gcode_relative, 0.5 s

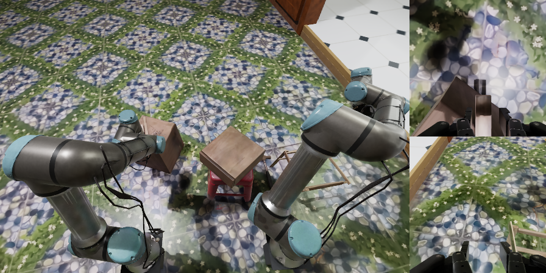R 444 -740 436, -54 -26 -80, -36 93 -7, 45. L 493 358 279, 0 0 -100, -28 96 0, 40. Camera -127 20 1312, 57 0 -82, -3 -100 -2

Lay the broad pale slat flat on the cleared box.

T1 G91 G1 X0.0 Y0.0 Z0.0 A0.0 B0.0 C0.0 S45.0
T2 G91 G1 X-0.7 Y0.1 Z-4.5 A0.0 B-0.1 C0.0 S0.1
